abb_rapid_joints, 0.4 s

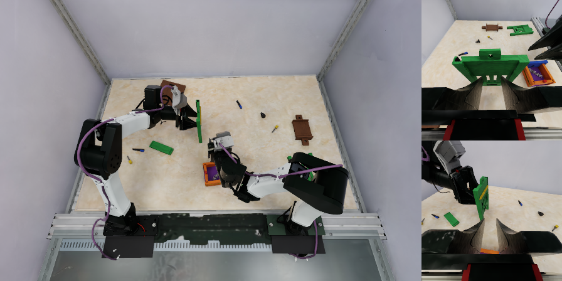R joints 65 95 30 67 49 -1, 285 -11 161, 96 27 0, 27 -96 -2, 28. L joints -14 111 68 7 70 35, 395 57 132, 5 -98 -19, -100 -5 1, 44. Camera -108 -19 862, 48 3 -88, 0 -100 -3
T_ROB_R: MoveAbsJ [64.6,95.0,29.9,67.1,48.8,-1.2], vmax, fine, tool0;
T_ROB_R: g_MoveTo 27.6;
T_ROB_L: MoveAbsJ [-13.5,111.3,68.1,6.8,70.2,35.1], vmax, fine, tool0;
T_ROB_L: g_MoveTo 43.7;

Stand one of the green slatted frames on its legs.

T_ROB_R: g_MoveTo 28.1;
T_ROB_L: MoveAbsJ [-12.9,113.5,68.7,3.3,73.1,41.2], vmax, fine, tool0;
T_ROB_L: g_MoveTo 31.5;
